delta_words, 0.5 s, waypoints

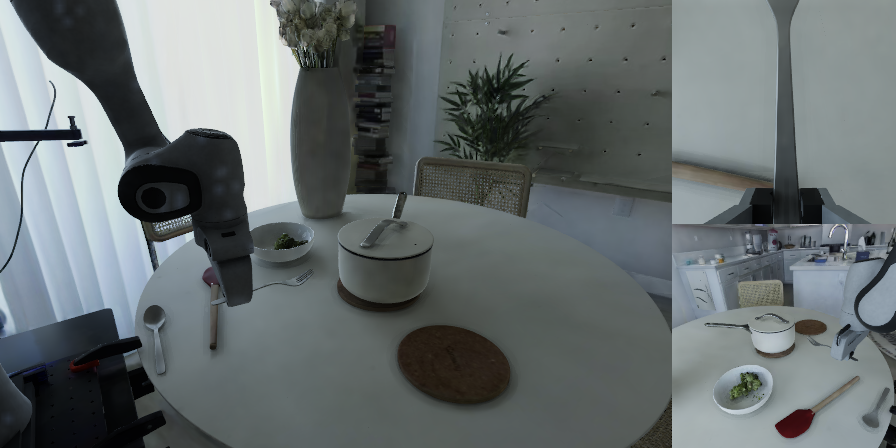R -192 389 616, -1 100 1, 44 1 -90, 14. Camera 484, 0 38 92, 100 1 0

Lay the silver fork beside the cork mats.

R right 194 down 38 near 27 tipnear 1 cw 4 tipright 1 close 14
